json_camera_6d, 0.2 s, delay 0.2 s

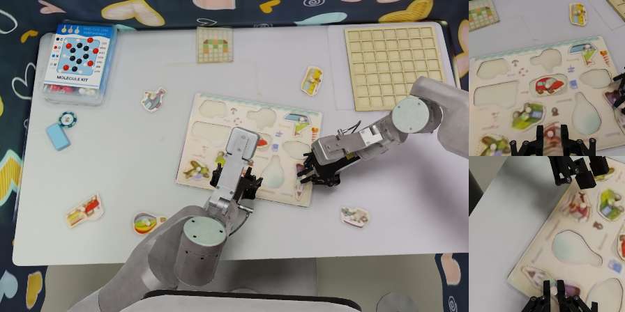R 151 43 836, -66 44 61, -36 -90 26, 9. L 13 31 778, 24 -41 88, 94 32 -11, 22. Camera 839, -1 -28 -96
{"right": {"position": [0.151, 0.043, 0.836], "rotation": [-0.665, 0.049, -0.746, -0.359, -0.896, 0.262], "gripper": 0.009}, "left": {"position": [0.013, 0.031, 0.778], "rotation": [0.238, -0.851, -0.468, 0.940, 0.323, -0.109], "gripper": 0.022}}

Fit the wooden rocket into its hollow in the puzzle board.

{"right": {"position": [0.152, 0.044, 0.835], "rotation": [-0.668, 0.047, -0.743, -0.359, -0.895, 0.266], "gripper": 0.023}, "left": {"position": [-0.016, 0.006, 0.780], "rotation": [0.152, -0.863, -0.482, 0.973, 0.215, -0.078], "gripper": 0.022}}
